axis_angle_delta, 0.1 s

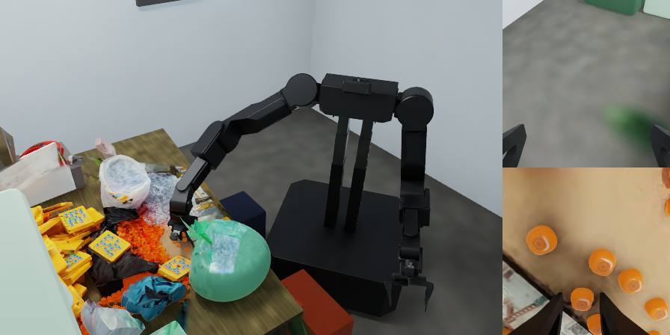R 501 -551 20, 0 0 -100, 11 -99 0, 29. L 609 279 78, 83 9 -55, 1 -99 -15, 99. Base. Camera 1624 100 1222, -78 -26 -56, -32 95 0

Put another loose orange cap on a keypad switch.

right position: 0.0 0.0 0.0; rotation: 0.31 -0.44 0.84 0.1; gripper: 1.2
left position: 0.0 0.0 0.0; rotation: -0.03 0.73 0.69 0.1
base: 0.0 0.0 0.0
